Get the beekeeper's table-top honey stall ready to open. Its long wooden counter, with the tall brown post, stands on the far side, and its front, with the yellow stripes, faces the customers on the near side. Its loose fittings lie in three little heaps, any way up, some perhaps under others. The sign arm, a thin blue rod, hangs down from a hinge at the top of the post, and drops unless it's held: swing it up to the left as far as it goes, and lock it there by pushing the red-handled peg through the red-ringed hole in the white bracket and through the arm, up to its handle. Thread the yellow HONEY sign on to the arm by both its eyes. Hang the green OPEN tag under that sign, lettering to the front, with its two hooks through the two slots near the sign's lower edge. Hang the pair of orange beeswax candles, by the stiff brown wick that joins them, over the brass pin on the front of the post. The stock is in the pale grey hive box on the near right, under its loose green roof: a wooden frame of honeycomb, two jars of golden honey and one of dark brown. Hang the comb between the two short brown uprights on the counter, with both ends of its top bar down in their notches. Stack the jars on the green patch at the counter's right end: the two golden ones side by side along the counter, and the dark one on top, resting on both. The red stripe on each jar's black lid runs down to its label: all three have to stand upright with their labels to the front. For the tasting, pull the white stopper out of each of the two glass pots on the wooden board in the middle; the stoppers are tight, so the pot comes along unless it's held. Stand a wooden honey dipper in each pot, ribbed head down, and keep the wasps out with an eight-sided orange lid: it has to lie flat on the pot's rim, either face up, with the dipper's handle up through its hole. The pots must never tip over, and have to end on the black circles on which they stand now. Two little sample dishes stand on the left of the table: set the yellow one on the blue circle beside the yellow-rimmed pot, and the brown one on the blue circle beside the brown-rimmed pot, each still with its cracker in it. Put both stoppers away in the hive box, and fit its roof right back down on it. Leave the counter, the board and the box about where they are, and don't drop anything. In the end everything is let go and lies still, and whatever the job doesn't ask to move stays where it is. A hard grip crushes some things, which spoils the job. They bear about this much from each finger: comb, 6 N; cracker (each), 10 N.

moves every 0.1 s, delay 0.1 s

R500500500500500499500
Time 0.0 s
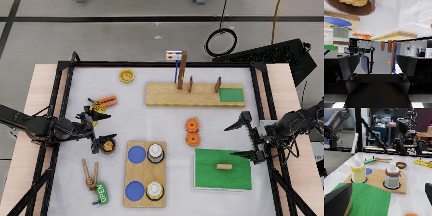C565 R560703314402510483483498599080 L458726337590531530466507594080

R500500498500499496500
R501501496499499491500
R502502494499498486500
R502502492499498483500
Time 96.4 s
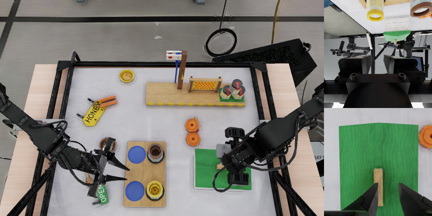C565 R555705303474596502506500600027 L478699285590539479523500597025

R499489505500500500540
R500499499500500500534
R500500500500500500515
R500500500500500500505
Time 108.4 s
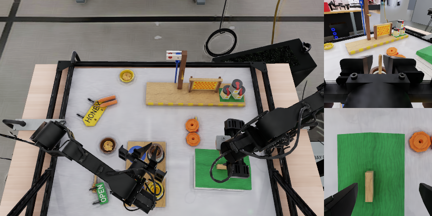C565 R555703303474596502506500600067 L496714316549523584587500450022

L479468505
L487480503500500500540
L495492502500500500540
L500499500500500500540
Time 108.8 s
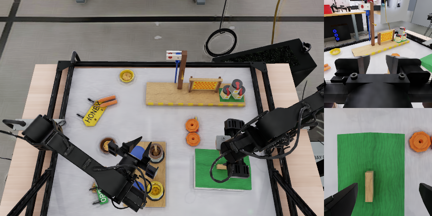C565 R555703303474596502506500600067 L491705317549523584587500450060

L500499500500500500526
L500499500500500500514
L500500500500500500505
hold
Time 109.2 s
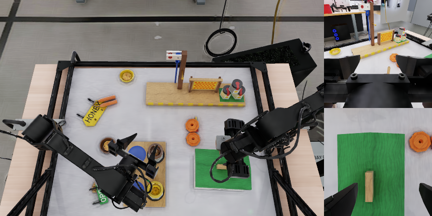C565 R555703303474596502506500600067 L491705317549523584587499450079

hold
L499500501498500500500
L496503506494498498500
L491507513489495495500
L486511517482491492500
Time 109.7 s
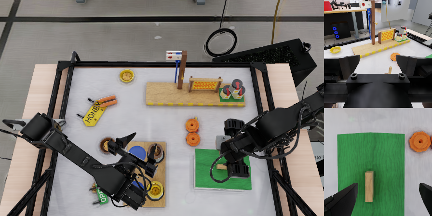C565 R555703303474596502506500600067 L488707320546530584589491455079

L482514520477488489500
L477518521473486487500
L473521521470484486500
L471524519467481484500
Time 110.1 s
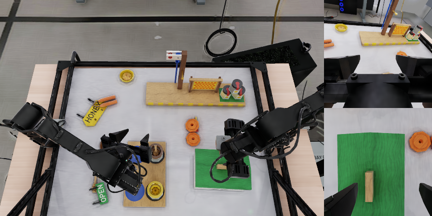C565 R555703303474596502506500600067 L478714328536553577591462484079

L469525516465478483500
L468527511463477482500
L468527506463476482500
L469527502463474483500
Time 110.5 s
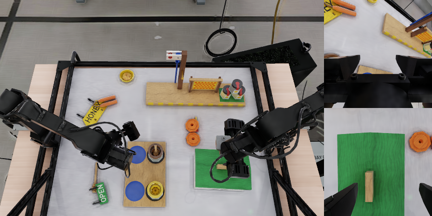C565 R555703303474596502506500600067 L467723332530576558578446530079

L470526497463474484500
L472524493464475485500
L475521490466476487500
L477519488468478489500
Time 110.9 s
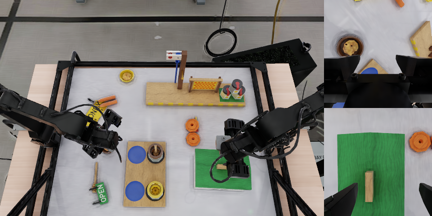C565 R555703303474596502506500600067 L454733329532591525542463583079

L481517487470480491500
L484514487473482492500
L487511487477485494500
L490508489482489495500
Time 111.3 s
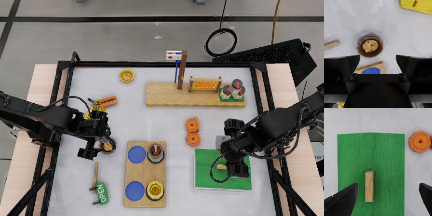C565 R555703303474596502506500600067 L448738324537593504518489598079

L493506492487492497500
L497503495492495498500
L499501498496498499500
hold
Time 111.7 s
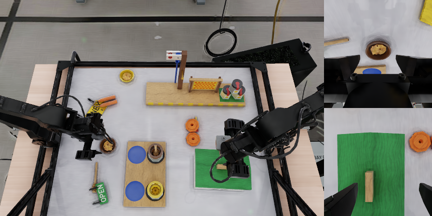C565 R555703303474596502506500600067 L447739322540591496509501600079

hold
hold
hold
L503504499
L505509499
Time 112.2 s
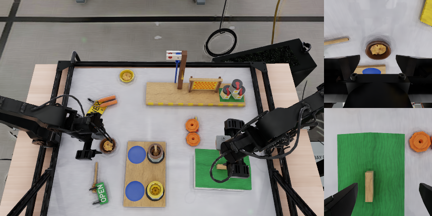C565 R555703303474596502506500600067 L447740322541591495510501600079

L506511500
L506511500
L506511499
L505511499
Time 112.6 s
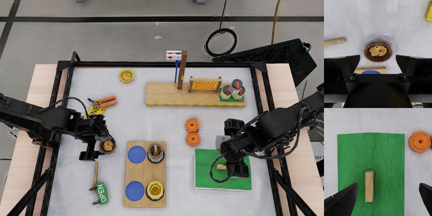C565 R555703303474596502506500600067 L450745322541591495510501599079

L503508500
L503507500
L504507500
L504506500
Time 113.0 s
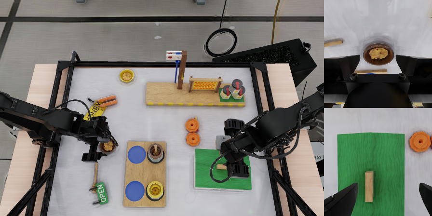C565 R555703303474596502506500600067 L451747322541591495510501599079

L501503500
hold
L500501500500500500483
L500500501500500500483
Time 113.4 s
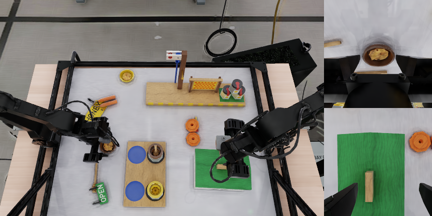C565 R555703303474596502506500600067 L451748322541591495510501599074

L500500501500500500489
L500500500500500500495
L500500500500500500495
L500500500500500500495
L500494500500500500505
L500488500
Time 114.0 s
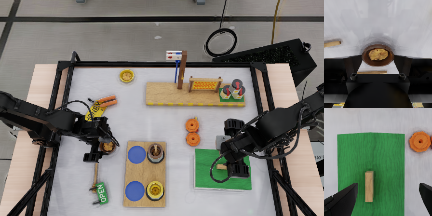C565 R555703303474596502506500600067 L451747322541591495510501600068

L500482500
L499479500
L500486500
L500495500
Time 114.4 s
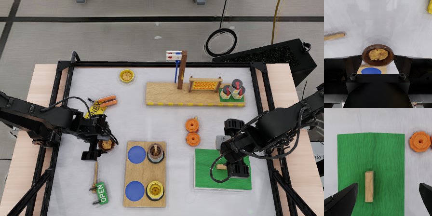C565 R555703303474596502506500600067 L451741322540591495510501600068

hold
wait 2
L504498499
L515496497
L528493492500500499500
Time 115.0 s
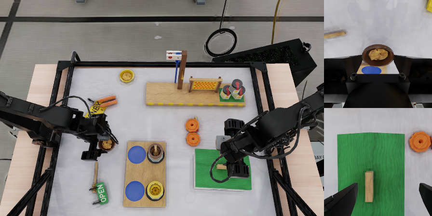C565 R555703303474596502506500600067 L455740321540591495511501599068

L540492489
L547494486500500499500
L549498485500500499500
L545502485499500499500
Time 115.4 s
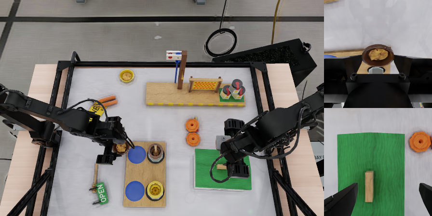C565 R555703303474596502506500600067 L471738316542591495511501599068

L536504487
L523503491
L509502495
L502501499
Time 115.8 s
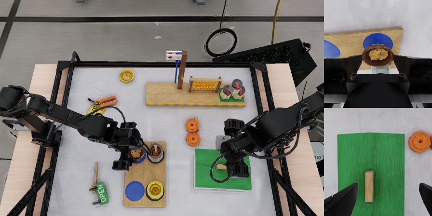C565 R555703303474596502506500600067 L481739313542591494511501599068

hold
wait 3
L500506500
L500511500
L500513500
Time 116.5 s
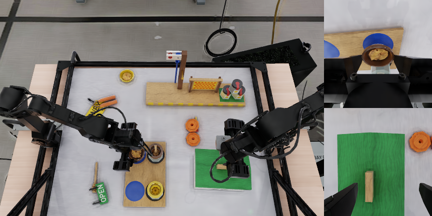C565 R555703303474596502506500600067 L481742313542591494510501599068

L500511500
L500508500
L501505500
L500502500
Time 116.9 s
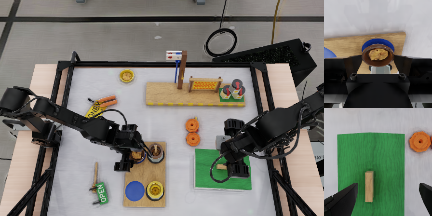C565 R555703303474596502506500600067 L481745313542591494510501599068

hold
L500500500500500500514
L500500500500500500513
L500500500500500500509
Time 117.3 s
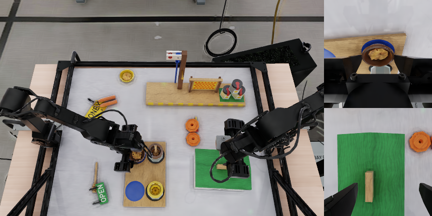C565 R555703303474596502506500600067 L481745313542591494510501599078

hold
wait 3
L499483504
L498466508
L496458517
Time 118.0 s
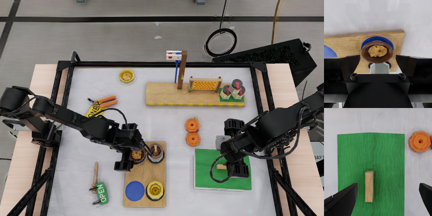C565 R555703303474596502506500600067 L481739315542591495510501600079

L493460525
L495475518
L498490505
hold
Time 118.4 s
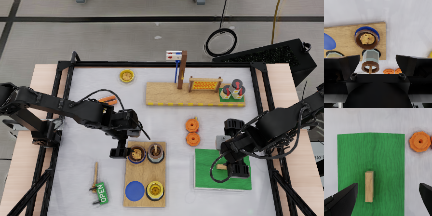C565 R555703303474596502506500600067 L479728321542591495510501599079

hold
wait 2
L502501505500499499500
L506504521501494497500
L511508542501487495500
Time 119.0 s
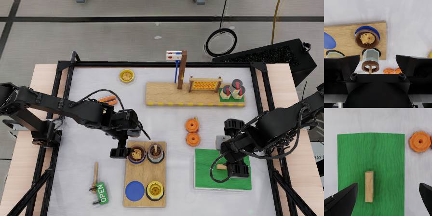C565 R555703303474596502506500600067 L480729324544590496507501600079

L512511562500480493500
L508514579501476491500
L499515591502473490500
L488514598503471490500
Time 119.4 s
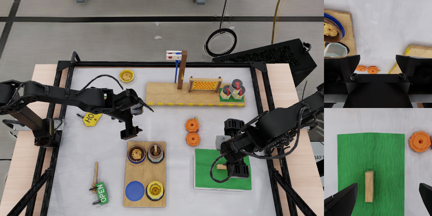C565 R555703303474596502506500600067 L482734358553583515471501596079

L476513598504470490500
L466512591505471491500
L460510580505474492500
L459508565505478494500
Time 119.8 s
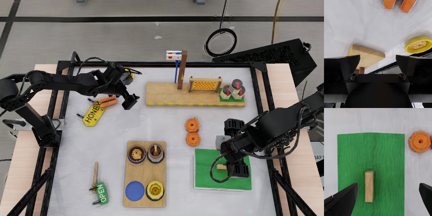C565 R555703303474596502506500600067 L471739390553575539440501580079

L465506547504483496500
L478503527502490497500
L490501511501496499500
L498501502
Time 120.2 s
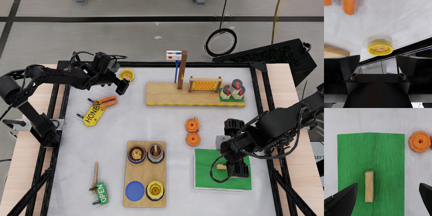C565 R555703303474596502506500600067 L461740403548572550427501569079

hold
hold
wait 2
L502504503
L505507506
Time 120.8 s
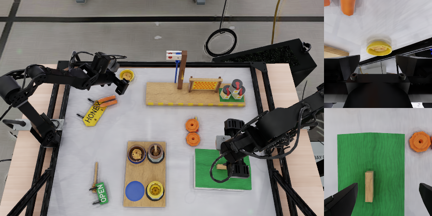C565 R555703303474596502506500600067 L461741403548572550428501569079

L506508507
L506508507
L506508507
L507508507
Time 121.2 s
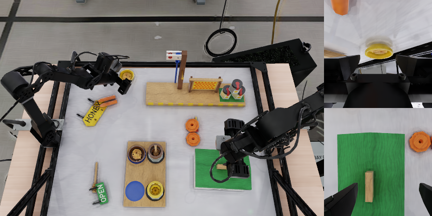C565 R555703303474596502506500600067 L463745406548572550427501569079

L507507507
L506507507
L503504504
L502501501
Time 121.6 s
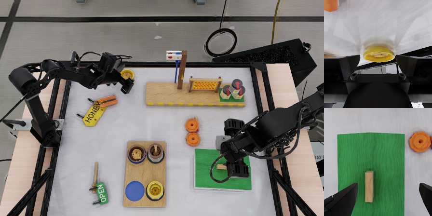C565 R555703303474596502506500600067 L465747408548572550427500569079

L501500500500500499483
L500500501500500500483
L500500500500500500489
L500499500500500500495
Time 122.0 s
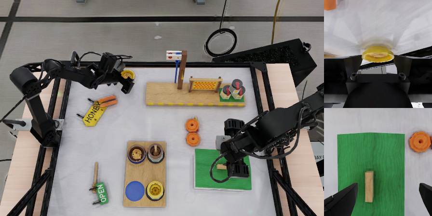C565 R555703303474596502506500600067 L466747408548572550427501569068

L500500500500500500495
L500499501500500500495
L500494500500500500505
L500488500
L500472494
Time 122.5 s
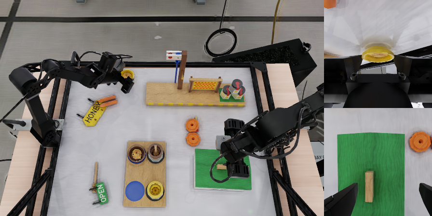C565 R555703303474596502506500600067 L465745408548572550427501569068

L501461487
L503455477
L502456471
L502455468
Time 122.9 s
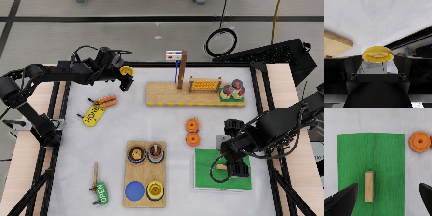C565 R555703303474596502506500600067 L467727398548572550428500569068

L502456468
L501464474
L501472480
L500486490
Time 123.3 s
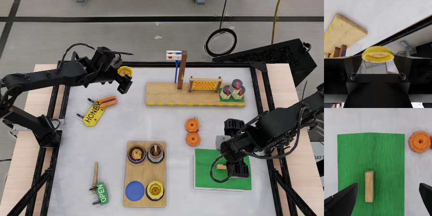C565 R555703303474596502506500600067 L468714390548572550428500569068

L500494498
hold
hold
hold
